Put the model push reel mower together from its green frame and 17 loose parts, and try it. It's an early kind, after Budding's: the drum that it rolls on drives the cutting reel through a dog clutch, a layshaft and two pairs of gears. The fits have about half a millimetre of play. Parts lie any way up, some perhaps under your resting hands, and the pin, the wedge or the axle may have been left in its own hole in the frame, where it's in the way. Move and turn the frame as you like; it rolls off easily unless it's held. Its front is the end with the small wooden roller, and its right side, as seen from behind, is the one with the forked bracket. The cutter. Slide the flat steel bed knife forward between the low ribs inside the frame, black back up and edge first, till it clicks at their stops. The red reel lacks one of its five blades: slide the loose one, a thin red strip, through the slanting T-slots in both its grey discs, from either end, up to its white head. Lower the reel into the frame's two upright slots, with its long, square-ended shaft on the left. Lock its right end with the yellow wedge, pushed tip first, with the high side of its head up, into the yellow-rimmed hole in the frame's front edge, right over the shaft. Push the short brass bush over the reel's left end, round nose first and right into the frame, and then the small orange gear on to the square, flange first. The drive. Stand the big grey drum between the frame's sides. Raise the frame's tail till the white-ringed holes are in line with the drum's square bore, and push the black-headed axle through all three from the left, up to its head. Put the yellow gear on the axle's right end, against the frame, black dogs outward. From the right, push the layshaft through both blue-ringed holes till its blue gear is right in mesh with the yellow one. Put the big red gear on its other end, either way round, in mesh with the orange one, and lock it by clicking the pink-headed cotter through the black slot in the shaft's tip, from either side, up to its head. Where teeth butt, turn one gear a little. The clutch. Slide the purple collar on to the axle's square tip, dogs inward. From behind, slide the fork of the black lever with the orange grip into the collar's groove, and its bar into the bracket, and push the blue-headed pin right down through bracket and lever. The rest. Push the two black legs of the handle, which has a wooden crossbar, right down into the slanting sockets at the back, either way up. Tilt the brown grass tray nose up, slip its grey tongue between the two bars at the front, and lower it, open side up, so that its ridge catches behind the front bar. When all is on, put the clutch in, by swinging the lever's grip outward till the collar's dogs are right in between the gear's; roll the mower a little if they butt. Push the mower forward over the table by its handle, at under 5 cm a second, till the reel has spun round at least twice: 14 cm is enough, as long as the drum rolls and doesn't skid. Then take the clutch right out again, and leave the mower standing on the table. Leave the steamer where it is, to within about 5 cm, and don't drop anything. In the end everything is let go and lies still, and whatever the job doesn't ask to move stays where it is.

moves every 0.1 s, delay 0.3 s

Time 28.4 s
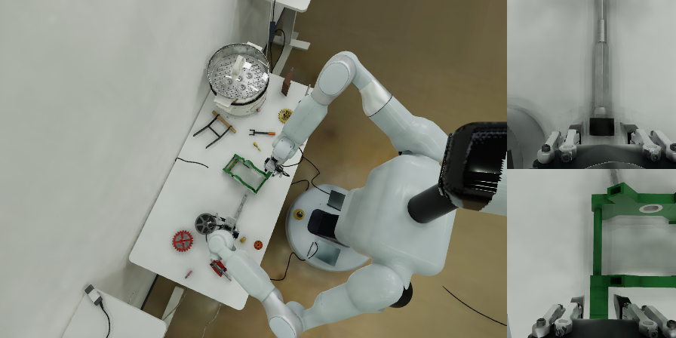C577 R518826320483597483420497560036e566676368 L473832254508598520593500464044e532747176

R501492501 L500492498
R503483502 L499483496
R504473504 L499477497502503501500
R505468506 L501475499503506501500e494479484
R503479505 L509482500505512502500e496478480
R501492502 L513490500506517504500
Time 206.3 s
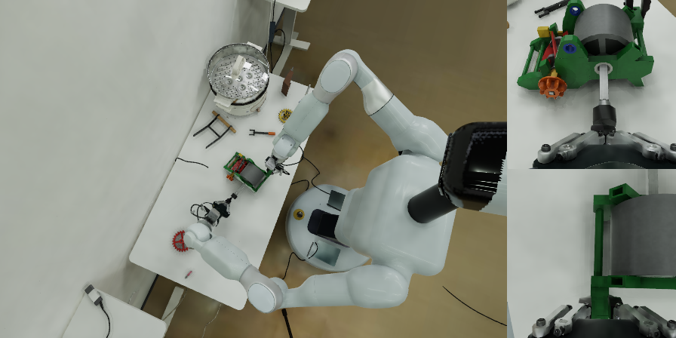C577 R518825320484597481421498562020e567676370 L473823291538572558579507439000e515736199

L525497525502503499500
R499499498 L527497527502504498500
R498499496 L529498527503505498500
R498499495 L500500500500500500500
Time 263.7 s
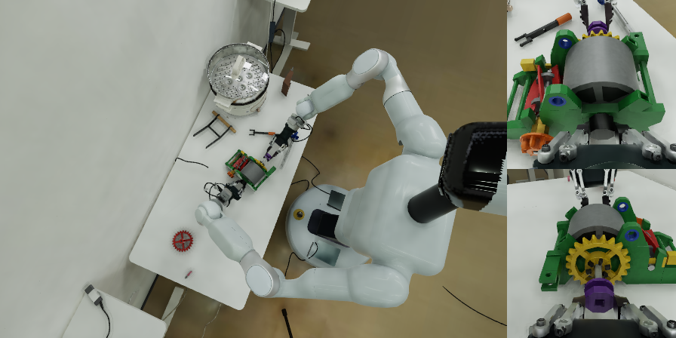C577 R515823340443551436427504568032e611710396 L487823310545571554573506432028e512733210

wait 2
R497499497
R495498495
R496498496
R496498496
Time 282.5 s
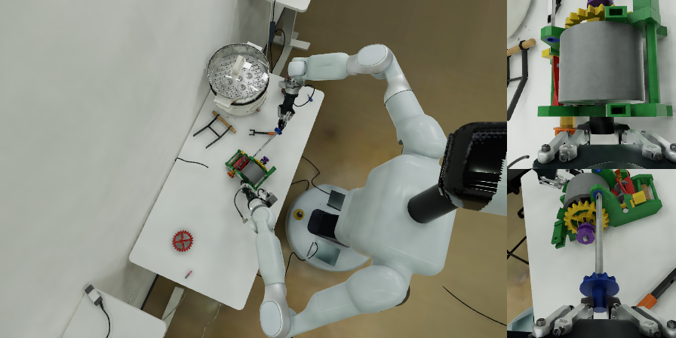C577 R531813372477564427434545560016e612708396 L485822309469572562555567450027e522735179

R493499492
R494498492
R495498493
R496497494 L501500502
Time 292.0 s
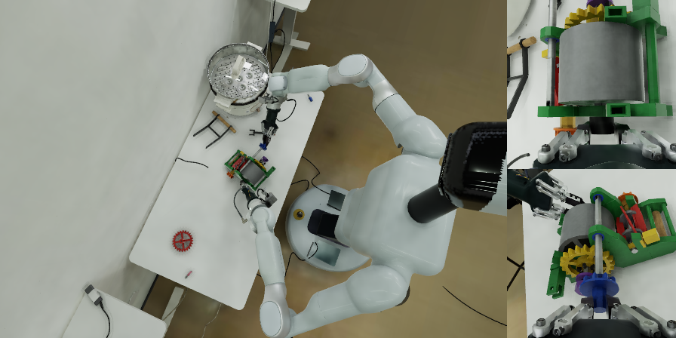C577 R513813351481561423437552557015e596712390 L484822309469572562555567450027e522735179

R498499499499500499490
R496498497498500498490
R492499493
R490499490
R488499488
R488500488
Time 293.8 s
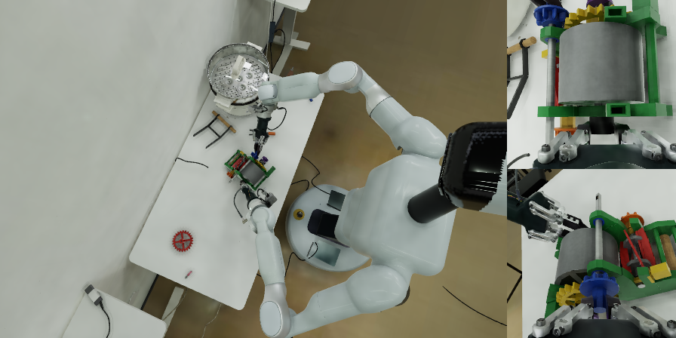C577 R502813339483560422438555556015e587715385 L484822309469572562555567450027e522735179

R495500497
R496500498
R496500498
R496500498
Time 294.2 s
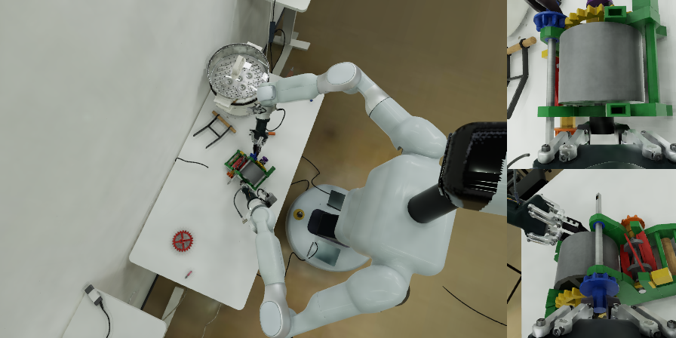C577 R501813338483560422438555556015e586715385 L484822309469572562555567450027e522735179

R496500498
R497500498
R497500498
R496500499
R496500499
R497500498
R497500498
R496500499
R496500498
R497500498
R497500498 L500500500500500500518
R496500498 L500500500500500500518
R497500498 L500500500500500500515
R498500498 L495498499500499500505
R498500498 L495498499
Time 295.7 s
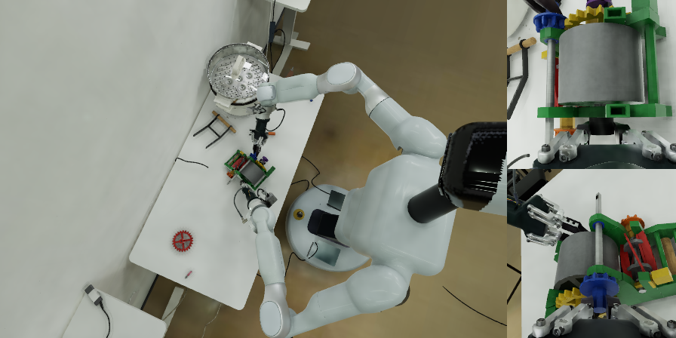C577 R501813339483560422438555556015e586715384 L486823309470572562555566449040e522735179

R498499497 L496498499
R499499497 L496499499
R500500499 L499493493
R502500500 L503487488
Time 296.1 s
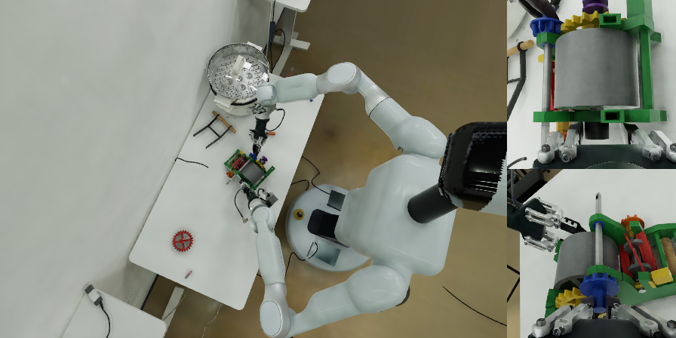C577 R500813339482560422438555556015e586715384 L486822309470572562555566449044e522734177

R502500500 L506480482
L509476480
L495484477496500507500
L481495475492500512500
L485500482493500508500
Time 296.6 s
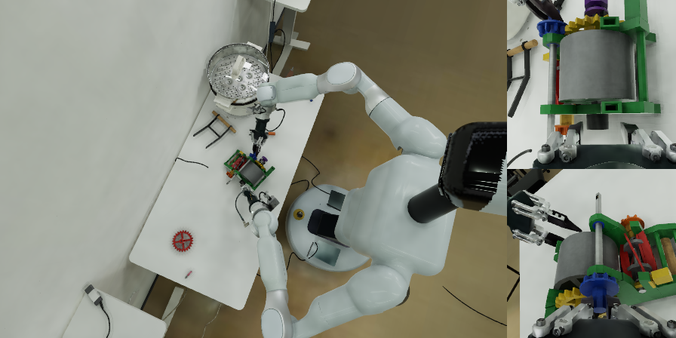C577 R500813338482560422438554556015e586715385 L487815301468572561554567449044e523731173

L482500480492500508500e502498495
L477500476490500512500e502498495
L483501480493499508500
L485502480492500507500
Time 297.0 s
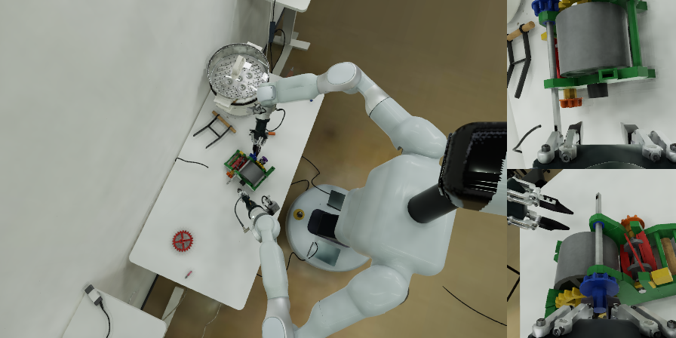C577 R501813338482560422438554556015e586715385 L480814295459573554544568441044e523727169

L477499476489501511500
L481500480492500508500
L481501479492499507500e503503497
L475501473488499510500e504504497
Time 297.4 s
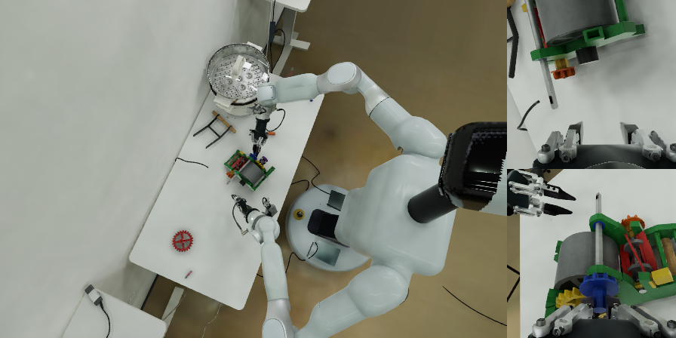C577 R501813338482560422438554556015e586715385 L471813285448573544533565432044e523726168

L482502479492499507500
L483502480491500507500
L477502474488500509500
L480500480491499507500e502504500
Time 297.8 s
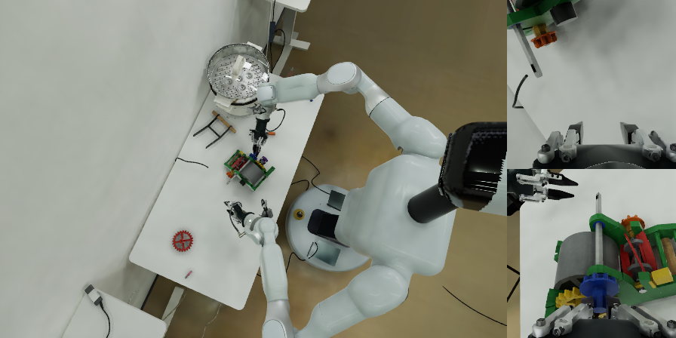C577 R501813338482560422438554556015e586715385 L464813278440571536527560425044e523726168

L481500481491499506500e504508500
L479502477488499507500
L483503480490499506500
L482502481490500506500
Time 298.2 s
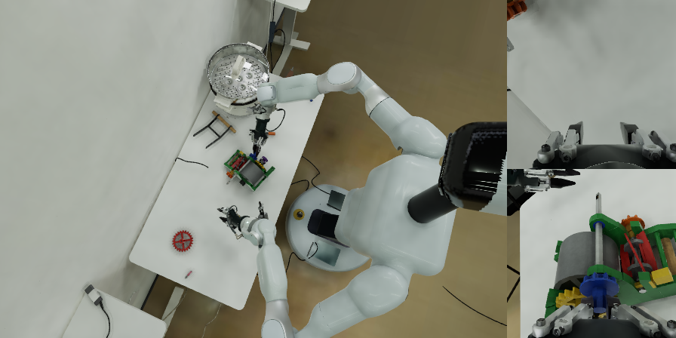C577 R501813338482560422438554556015e586715385 L455813270432569525520551416044e522725169

L476500476487499507500e502507502
L481500480490499506500e505511501
L483503481491499505500
L479504475487499506500
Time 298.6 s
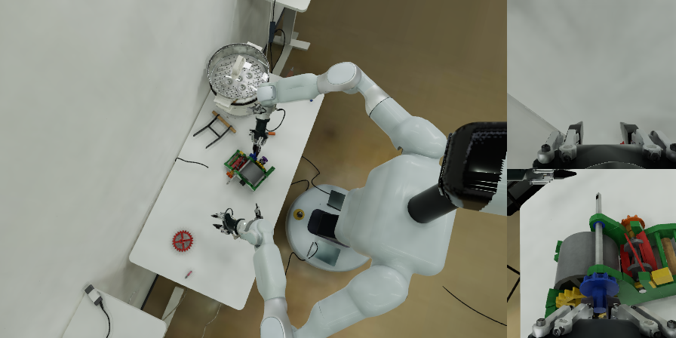C577 R501813338482560422438554556015e586715385 L446812260425564513515537408044e522726170

L482501480489499505500
L481501481489498504500e501508505
L477501478487498505500e501510507
L482503480490498504500
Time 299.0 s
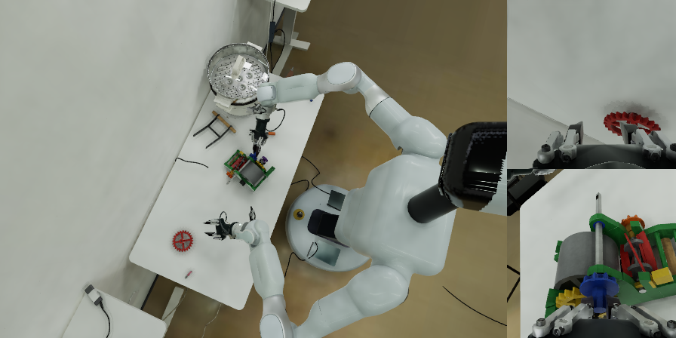C577 R501813338482560422438554556015e586715385 L439813253420559504514525404044e522728172

L485503482491498503500
L484503484490499503500
L484501487491499503500
L487502488493498502500e501507506
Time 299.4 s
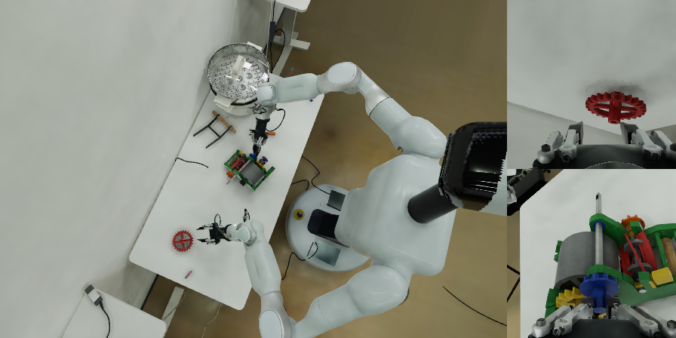C577 R501813338482560422438554556015e586715385 L431813245416553492515509402044e521730175

L493501493496499501500e503507502
L495504495
Re496497498 L494505496
Re496497498 L493505496
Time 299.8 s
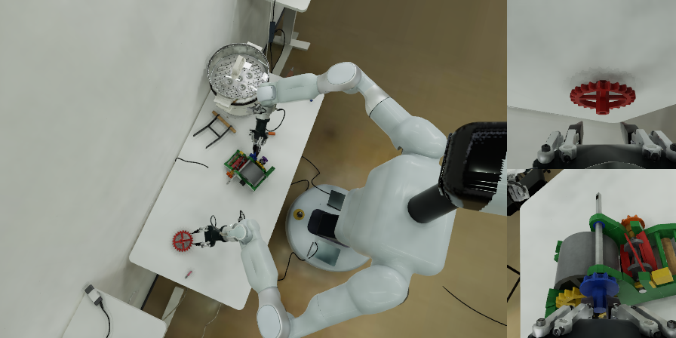C577 R501813338482560422438554556015e586715385 L426813241415550487516501401044e520731177

L494505496
L494505496
L494505497
L496504498
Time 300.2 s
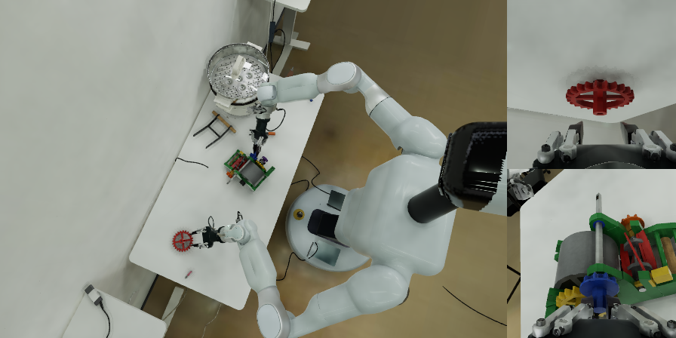C577 R501813339482560422438555556015e586714385 L424814240414550487516501401044e520732178

L498503498
L500502499
hold
hold
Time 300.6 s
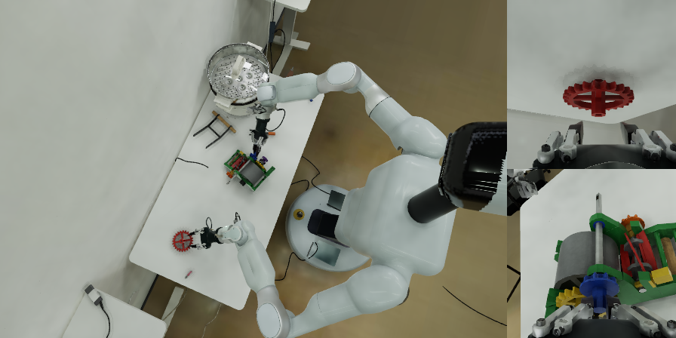C577 R501813339482560422438555556015e586714385 L422815240414550487516501401044e520733178

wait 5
L493507500499500501500
L486514500
L484515498
L486512495
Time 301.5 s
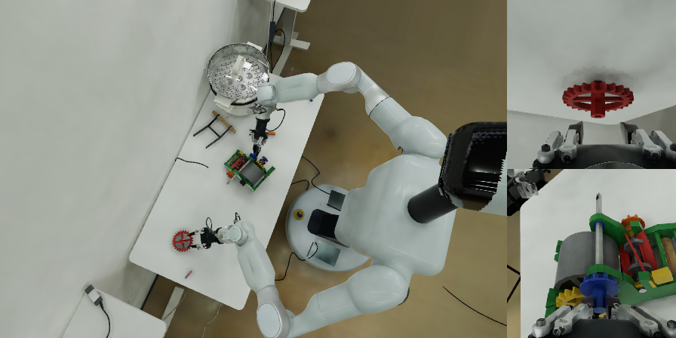C577 R501813338482560422438554556015e586714385 L420817240414550487516501401044e520734180

L490508496
L491506498
L491505498
L492504497
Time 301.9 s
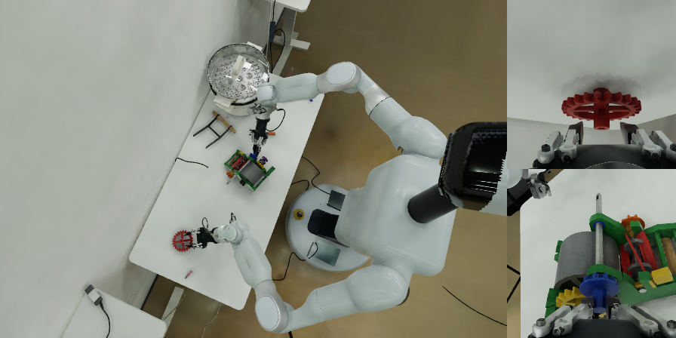C577 R501813338482560422438554556015e586714385 L415822240414550486516500401044e520736184

L493504497
L496502499
L496502499
L494503499
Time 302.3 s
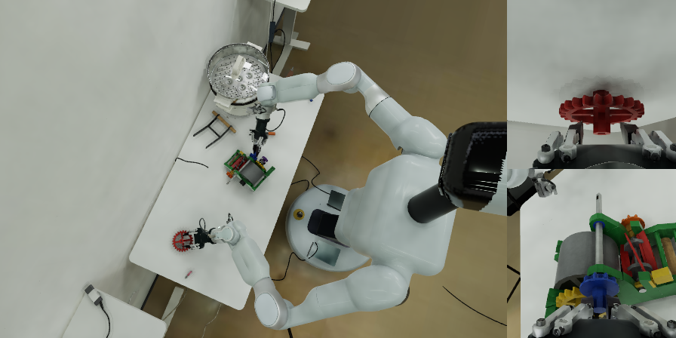C577 R501813338482560422438554556015e586714385 L413823239414549486516500401044e519737186

L494503499
L497501499
hold
hold
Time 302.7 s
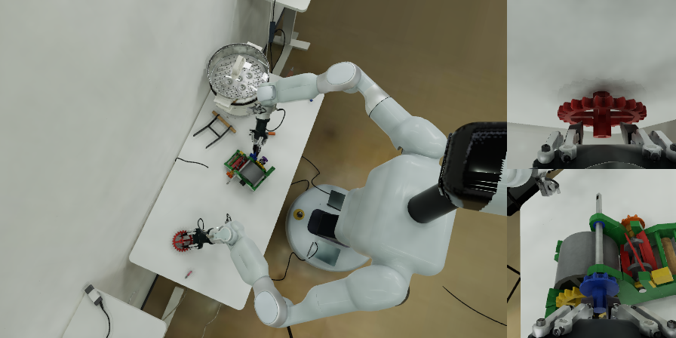C577 R501813338482560422438554556015e586714385 L411824239414549486516500401044e519737187

hold
L500500500500500500460
L500500500500500500460
L500500500500500500469
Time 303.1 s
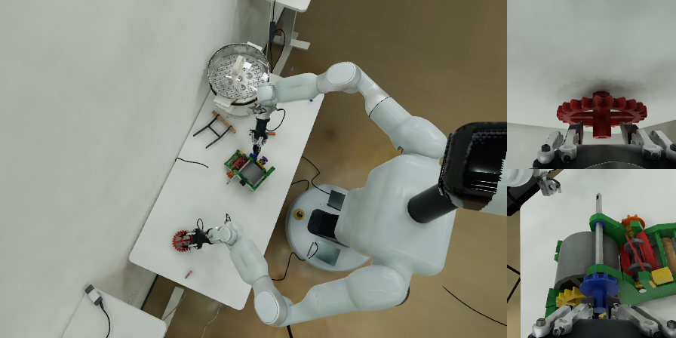C577 R501813338482560422438554556015e586714385 L411824239414549486516500401044e519738187

L500500500500500500482
L500500500500500500482
L500500500500500500482
hold
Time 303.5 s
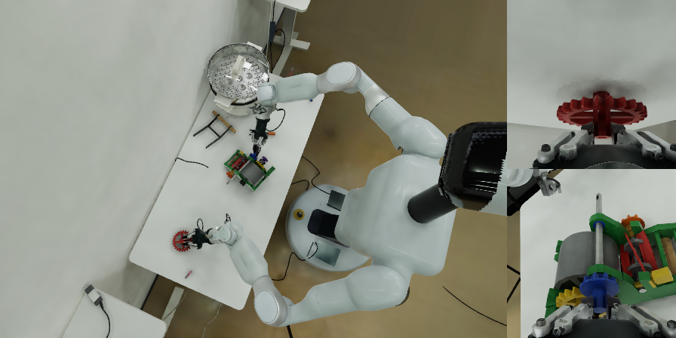C577 R501813338482560422438554556015e586714385 L411824239414549486516500401019e519737186

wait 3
L503490504503500498490
L507481508506501496490
L510480516511501492490
L514486522514500489490
L515488527515500489490
L516490526515500488490
L516491524514500488490
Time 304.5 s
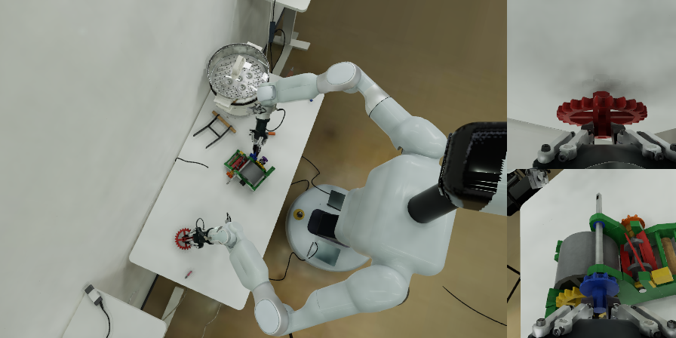C577 R501813338482560422438554556015e586714385 L416820244421561494517512402019e520733181

L515491523514499488490
L516493524513499487490
L515493523513498487490
L514493523512497486490
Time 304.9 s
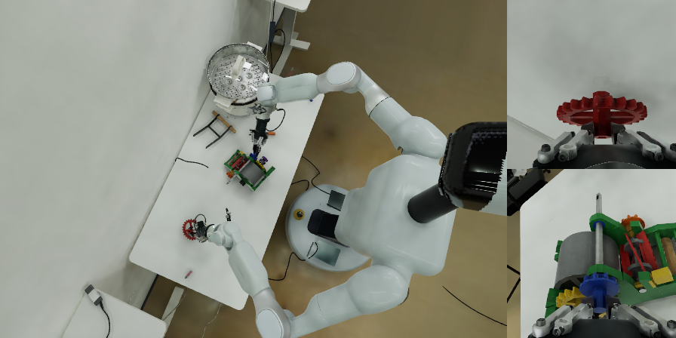C577 R501813338482560422438554556015e586714385 L424819254435576508522528407019e520731177

L514493522511498486490
L514493522511497486490e500506506
L514494522510497485490e500507508
L516497523510497484490
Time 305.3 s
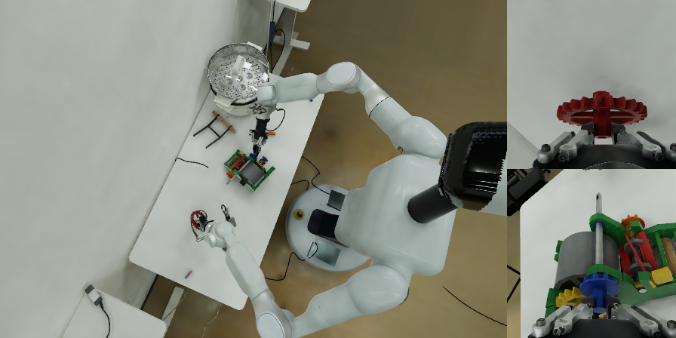C577 R501813338482560422438554556015e586714385 L433818265455586522533539414019e520732178

L515497521509496484490
L514496520508496484490
L513495522508496484490
L514495522508496484490
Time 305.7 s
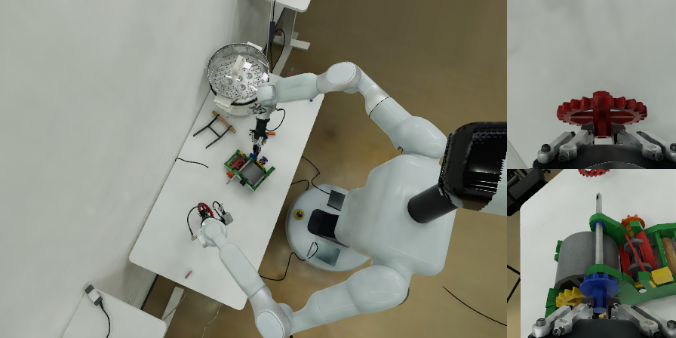C577 R501813338482560422438554556015e586714385 L440817273473591532546541421019e519733181

L514496521507496483490
L514496520506496483490
L513496521506496483490
L506498511503498490490
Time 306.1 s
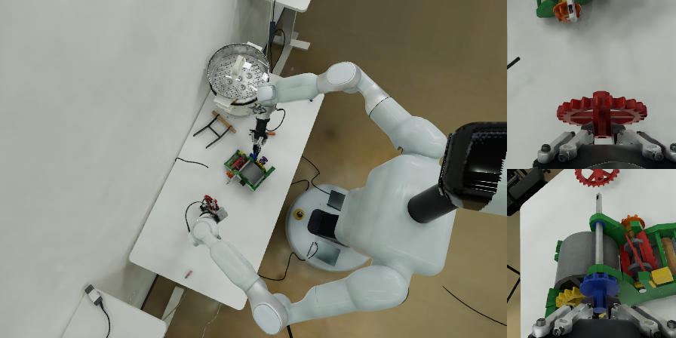C577 R501813338482560422438554556015e586714385 L449816284498590543561535429019e517735190

L504498509502498492490
L508497512502498490490
L508497514503498490490
L504498508502499493490
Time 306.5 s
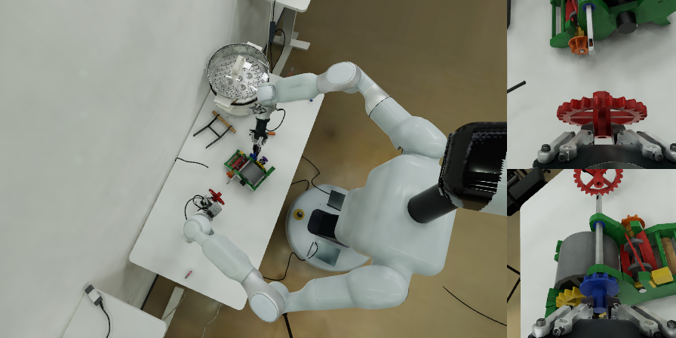C577 R501813338482560422438554556015e586714385 L453816289510587547568528433019e515736197

L502499504500499497490
L503498506500499498490
L505498508
L505498507500500498490e496493501
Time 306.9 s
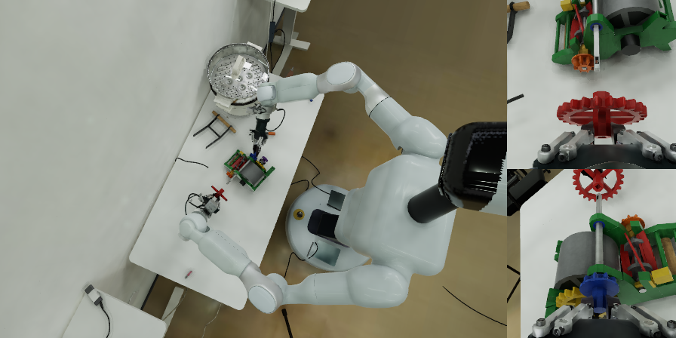C577 R501813338482560422438554556015e586714385 L456816293519585550572522434019e514736202

L505498506e496492500
L502500503499500499490
L502499503
L501499502
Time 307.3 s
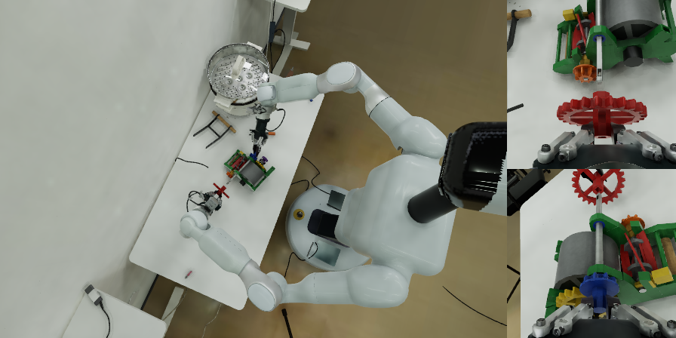C577 R501813338482560422438554556015e586714385 L458815296521584550573521435019e514735203

hold
hold
hold
hold
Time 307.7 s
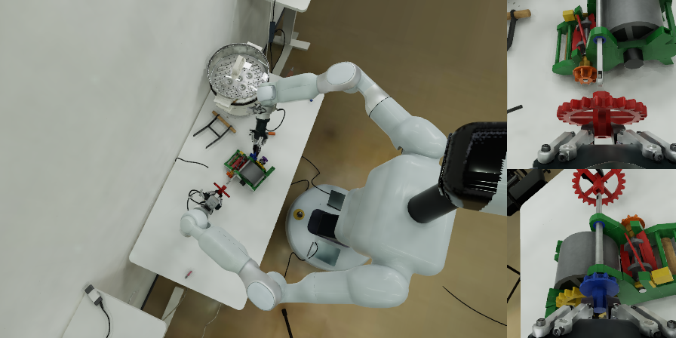C577 R501813338482560422438554556015e586714385 L459815297521584550573520435019e513735203

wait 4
L503499504
L505498506499501502490
L504499505
L503500503
L502501502
L503501503
L505501504e498495498
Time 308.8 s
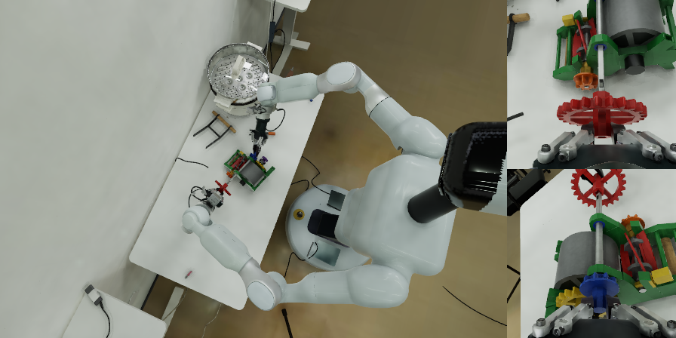C577 R501813338482560422438554556015e586714385 L460814299521585549572521434019e513734203

L506501506e497494498
L504500505
L502500502
hold
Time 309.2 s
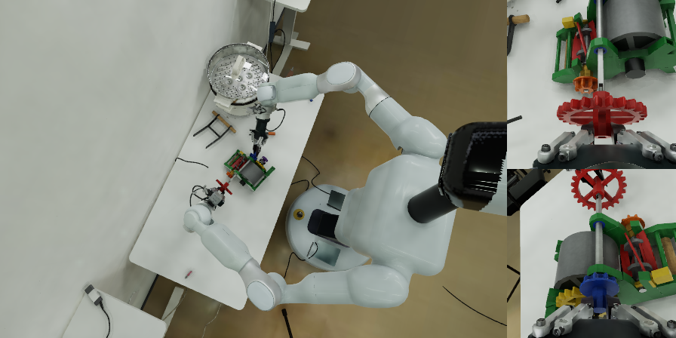C577 R501813338482560422438554556015e586714385 L462815301521585549572521434019e513734203

hold
hold
hold
L501499501
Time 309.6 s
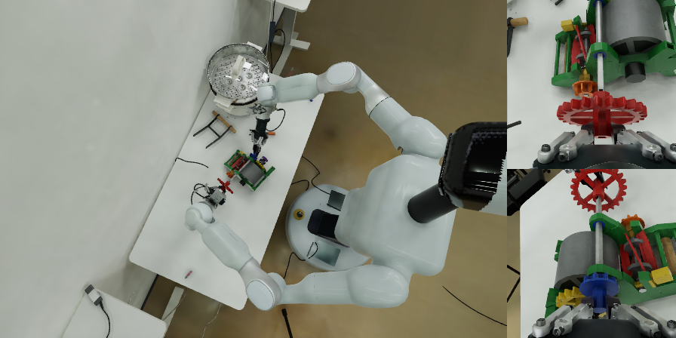C577 R501813338482560422438554556015e586714385 L463815302521585549572521434019e513733203

L503499503
L506499507
L509499510
L511499512
L513499514
L513499515
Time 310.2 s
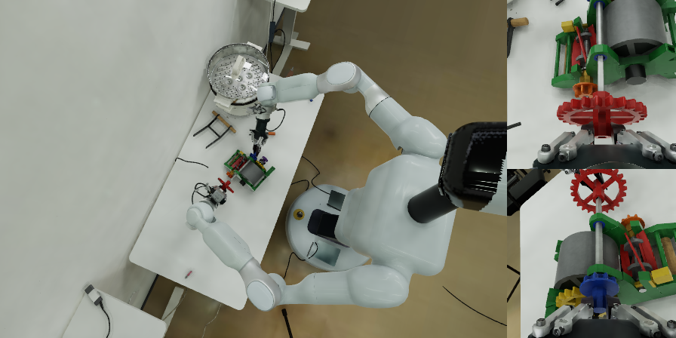C577 R501813338482560422438554556015e586714385 L464814303520585549572521434019e513734203

L513499514
L508499509
L507499508
L508499509e498496501
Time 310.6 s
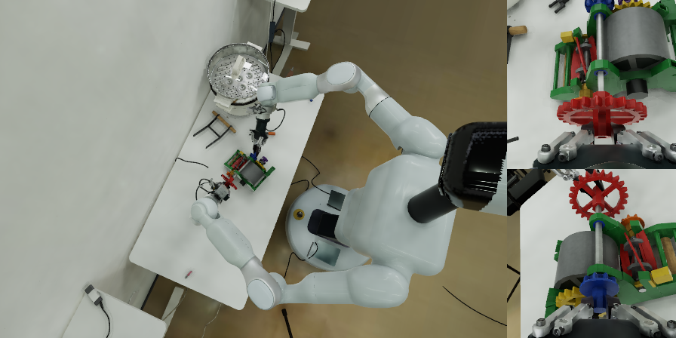C577 R501813338482560422438554556015e586714385 L469814308520585549572521434019e513734203

L508499509e498496501
L505499505
L504499505
L505499506
